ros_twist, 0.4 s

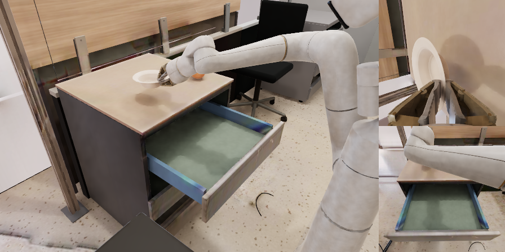R 768 50 869, 80 -3 -60, -60 2 -80, 2. Camera 66 770 1313, 51 -66 -56, -79 -61 0

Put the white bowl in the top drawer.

twist: {linear: {x: -0.180, y: -0.009, z: -0.001}, angular: {x: 0.00, y: 0.00, z: 0.00}}
gripper: {position: 0.000}
